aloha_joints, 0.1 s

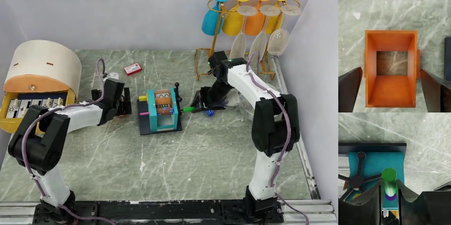R joints 15 112 89 -64 -16 98, 353 -132 110, 0 28 -96, -99 -12 -3, 16. L joints -25 102 54 0 -22 -21, 399 180 46, 72 8 -69, 10 -99 0, 83. Camera -180 3 960, 52 -4 -85, -2 -100 3
[-0.433, 1.781, 0.935, 0.000, -0.387, -0.370, 0.96, 0.258, 1.951, 1.552, -1.113, -0.271, 1.705, 0.18]

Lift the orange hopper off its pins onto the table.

[-0.442, 1.717, 0.976, -0.142, -0.399, -0.384, 1.00, 0.141, 1.946, 1.544, -1.146, -0.276, 1.539, 0.00]
